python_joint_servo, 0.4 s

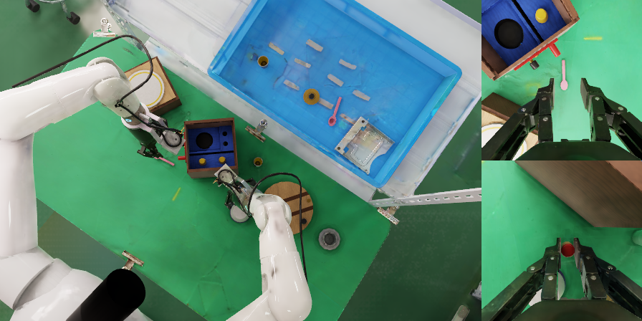R joints 103 -72 -86 62 -91 -67 52, 439 -30 44, 6 34 -94, 99 -17 0, 17. L joints -135 59 113 -63 59 83 -32, 396 194 188, -6 -20 -98, -99 -13 9, 34. Camera 329 -141 1539, 13 10 -99, 60 -80 0
right.servo_j([1.790, -1.251, -1.505, 1.089, -1.584, -1.163, 0.901])
right.gripper.move(0.017)
left.servo_j([-2.356, 1.028, 1.967, -1.094, 1.030, 1.449, -0.561])
left.gripper.move(0.034)

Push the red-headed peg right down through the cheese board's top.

right.servo_j([1.843, -1.235, -1.492, 1.131, -1.561, -1.205, 0.933])
right.gripper.move(0.004)
